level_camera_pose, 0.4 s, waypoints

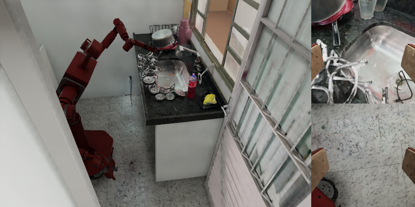R -331 1620 942, 31 95 0, 0 0 -100, 74. L -27 971 1830, 59 56 58, 71 0 -71, 74. Base. Head 0 42. Camera 1161, 0 67 74, 100 0 0
R417905485531595500500500400074 L493743708559556558571500429074 B500500500 E500500

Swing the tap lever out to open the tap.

L493743708559556558570500429074 B516488484
